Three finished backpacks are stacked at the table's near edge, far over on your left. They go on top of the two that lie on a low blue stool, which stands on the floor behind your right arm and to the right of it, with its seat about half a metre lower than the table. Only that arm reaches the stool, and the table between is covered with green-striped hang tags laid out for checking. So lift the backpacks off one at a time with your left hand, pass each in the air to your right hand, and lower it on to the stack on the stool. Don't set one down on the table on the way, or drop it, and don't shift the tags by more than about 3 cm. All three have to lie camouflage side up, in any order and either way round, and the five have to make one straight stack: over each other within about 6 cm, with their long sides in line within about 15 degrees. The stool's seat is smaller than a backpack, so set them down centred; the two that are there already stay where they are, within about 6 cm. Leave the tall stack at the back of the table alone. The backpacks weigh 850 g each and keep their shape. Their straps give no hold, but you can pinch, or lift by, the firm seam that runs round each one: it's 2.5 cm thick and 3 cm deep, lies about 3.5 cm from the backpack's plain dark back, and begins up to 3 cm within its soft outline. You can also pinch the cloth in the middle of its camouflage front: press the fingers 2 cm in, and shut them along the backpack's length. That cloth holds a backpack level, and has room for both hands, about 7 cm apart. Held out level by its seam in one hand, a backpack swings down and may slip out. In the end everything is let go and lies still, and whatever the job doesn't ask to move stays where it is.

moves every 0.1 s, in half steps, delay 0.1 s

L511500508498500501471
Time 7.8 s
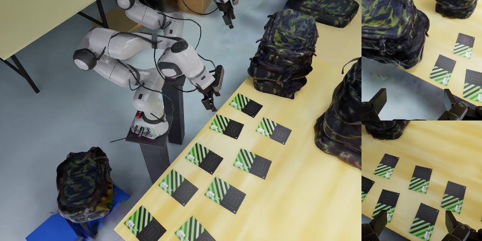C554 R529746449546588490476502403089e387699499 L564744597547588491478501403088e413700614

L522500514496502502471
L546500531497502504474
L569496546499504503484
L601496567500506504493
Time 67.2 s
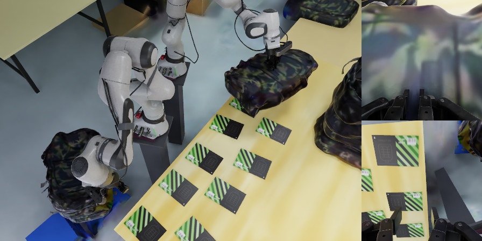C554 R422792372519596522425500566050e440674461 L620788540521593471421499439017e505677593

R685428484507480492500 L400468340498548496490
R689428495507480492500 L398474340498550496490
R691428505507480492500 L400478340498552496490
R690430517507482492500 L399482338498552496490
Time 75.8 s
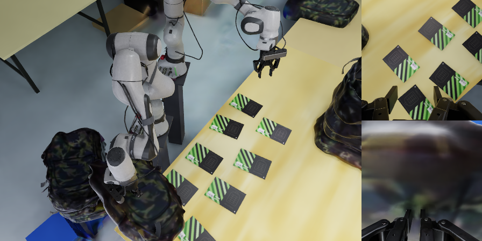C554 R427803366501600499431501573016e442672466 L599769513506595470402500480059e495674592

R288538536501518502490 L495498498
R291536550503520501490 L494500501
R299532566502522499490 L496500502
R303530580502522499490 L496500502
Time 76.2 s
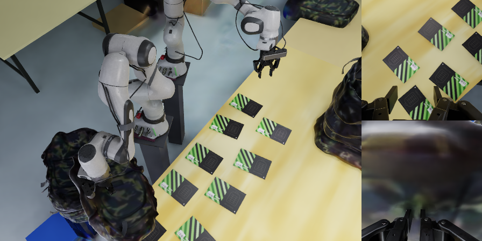C554 R397807373500600499442501581016e438673463 L599768513506595470402500480059e495674592

R310526594503522501490 L497500504
R316522607503522501490 L497500504
R321524618501522502490 L497500504
R324526623500520500490 L497500504
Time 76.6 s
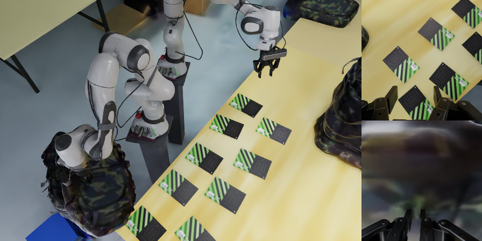C554 R371810388500600500455500589016e433674462 L599768513506595470402500480059e495674592

R327534628501520502490e461524448 L497502504
R328542630503520501490e456532432 L497502504
R328552632504518503490 L497504504
R326560631506516504490
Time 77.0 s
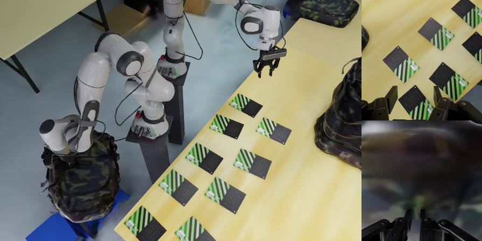C554 R348814408502600498468503595016e427676460 L599768513506595470402500480059e495674592

R329570634506514504490
R331578637506514504490
R347582630508512503490
R363586617508508503490
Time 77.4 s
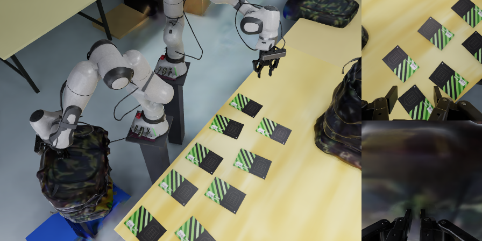C554 R327822427501600497480503598016e418683451 L598768513506595470402500480059e495674592

R387580597505504502490
R405574579505502502490
R425560561
R439546548
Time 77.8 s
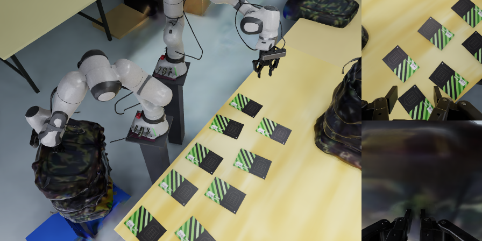C554 R314831441501600499486501599016e406691446 L598768513506595470402500480059e495674593

R456532533
R467520523
R476514518
R479510517
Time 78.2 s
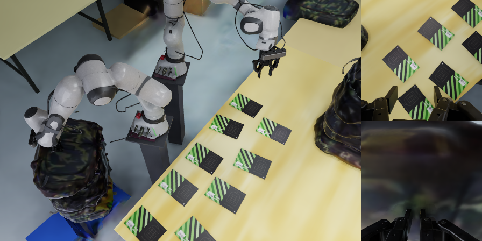C554 R310835444500600500487500599016e402695445 L599768513506595470402500480059e495674593

R481510520
R482512522
R484512521
R490510516
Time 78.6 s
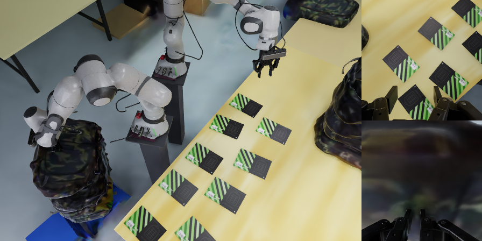C554 R308835445500600500485500599016e401696445 L599768513506595470402500480059e495674593

R495506507
hold
R501498493
R502496495
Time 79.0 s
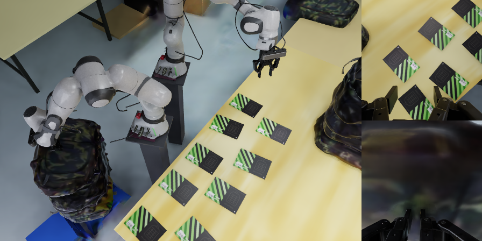C554 R307837447500600501484499599016e400697444 L599768513506595470402500480059e495674593

R503496496
R503496501
R503498501
R503498501
R504504503
R502510504
R501524506499502498490
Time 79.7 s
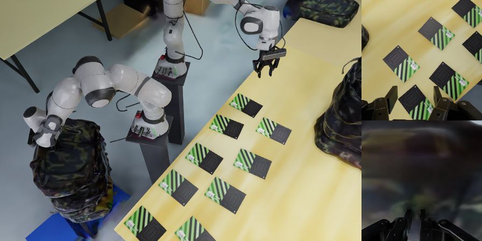C554 R307837446500600500484500599016e400697444 L599768513506595470402500480059e495674593

R497538508
R492558511502500495490
R484572512503500492490
R475584512503500488490
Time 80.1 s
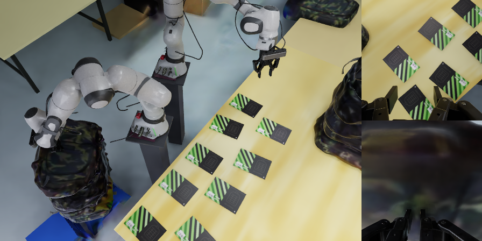C554 R307841446501600500485500599016e397700444 L599768513506595470402500480059e495674593

R468592511503498483490
R464594508504498476490
R467602509505498469490
R471608509507498463490
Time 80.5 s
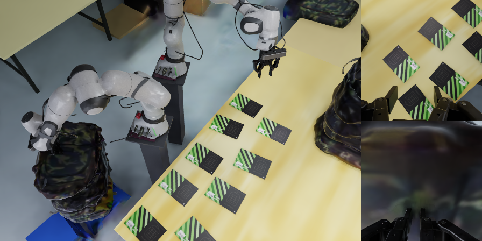C554 R302849447507600500485501599016e390709443 L599768513506595470402500480059e495674593

R473612509509498460490
R480604510510500462490
R485594510514502464490
R492578511513502472490
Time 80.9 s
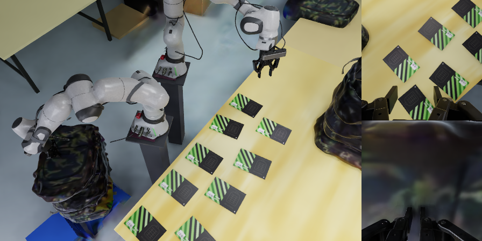C554 R297859446522597500484504599016e380723444 L599768513506595470402500480059e495674593

R498562510513502476490
R503550510512502483490
R507550510510502488490
R511552513510502493533
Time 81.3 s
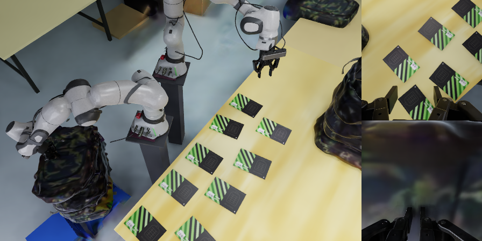C554 R294861446531595501484504599016e376733447 L599768513506595470402500480059e495674593

R515550513510502493533
R515548513510502493533
R519548511510504493524
R520536508508504494515
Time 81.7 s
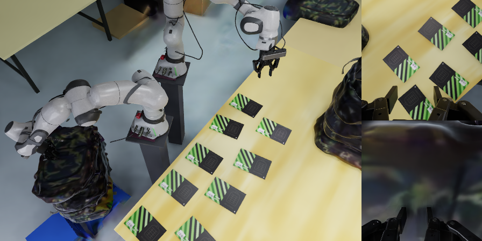C554 R293861447531595502483503599039e375734447 L599768513506595470402500480059e495674593

R523526507508504494505
R523500507508504494500
R525474506508504494500
R529436504509504496500
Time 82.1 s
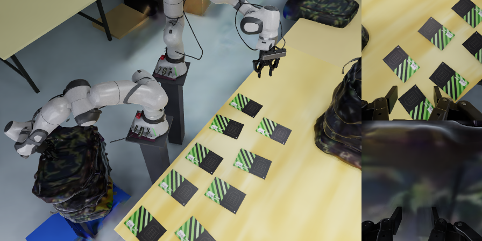C554 R293860446531595502483503598049e375733447 L599768513506595470402500480059e495674593

R533406504509504496500
R548378503510502497500
R559360503508502498500
R570352497507500501500
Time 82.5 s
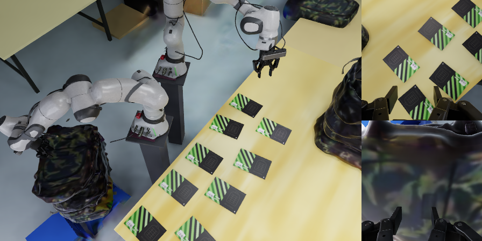C554 R291844444529596502482503598049e379724447 L599768513506595470402500480059e495674593

R580352495506500504500
R588356489505500506500
R595362485504498509500
R598376482503498512500
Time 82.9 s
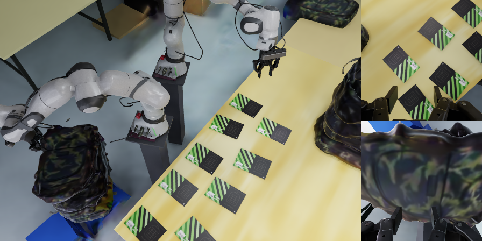C554 R294818441523597503479502598049e390706447 L599768513506595470402500480059e495674593

R595388481503498514500
R589414481503498514500
R582432485502498513500
R569460491503498510500
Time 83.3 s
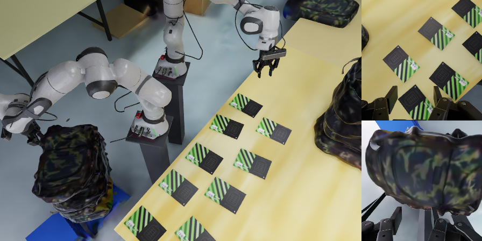C554 R302797436514599502475502597049e405690451 L599768513506595470402500480059e495674593

R556480497503500507500
R543502506504502505500
R531516509507504501500
R524524513507504501500
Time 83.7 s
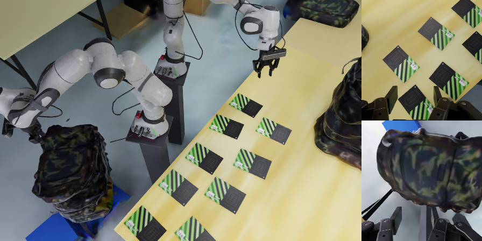C554 R308789433510599499473503596049e412683456 L599768513506595470402500480059e495674593

R520526513509504500500
R517524512509504500500
R516522510509504500500
R514518506506502499500
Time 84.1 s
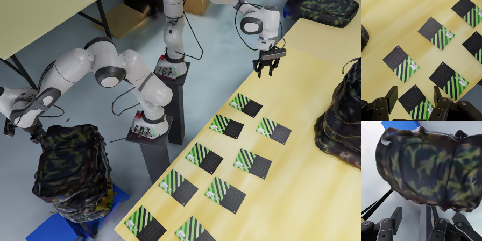C554 R309791434510599500474502596049e413682457 L599768513506595470402500480059e495674593

R509512505
R504504503
hold
R498496501
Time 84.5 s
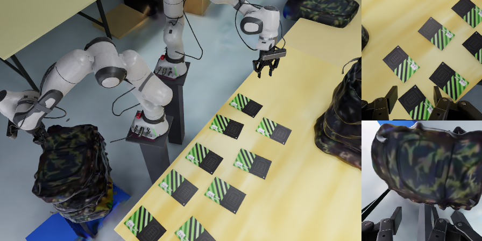C554 R311793435510599503474500597049e414682456 L599768513506595470402500480059e495674593

hold
hold
hold
hold
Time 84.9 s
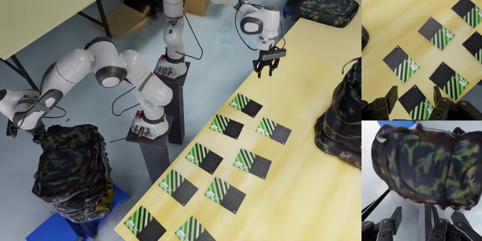C554 R311792435510599502475500597049e414682457 L599768513506595470402500480059e495674593

hold
hold
hold
hold
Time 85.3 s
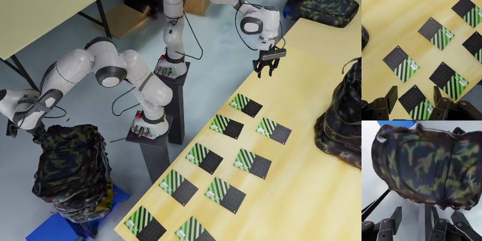C554 R311792435510599502475500597049e414682457 L599768513506595470402500480059e495674593

hold
hold
hold
hold
